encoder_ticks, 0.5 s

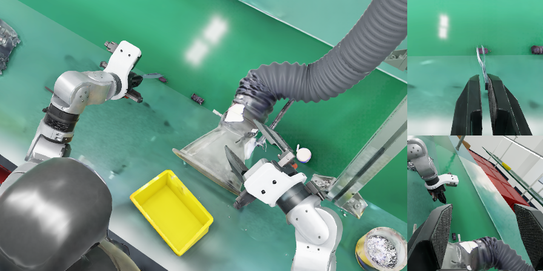R joints -42 -89 20 -7 71 -14 47, 291 -102 344, 37 93 -2, 79 -30 53, 56. L joints -49 33 9 3 -35 85 10, 402 221 101, 70 2 -71, 1 -100 -1, 5. Camera 14 -213 964, 36 24 -90, 55 -83 0
1565,1040,2280,1966,2861,1887,2588,56,1486,2418,2154,2084,1652,3010,2162,5

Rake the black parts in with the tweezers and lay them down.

1565,1040,2280,1966,2861,1887,2588,56,1483,2417,2154,2090,1650,3019,2161,0
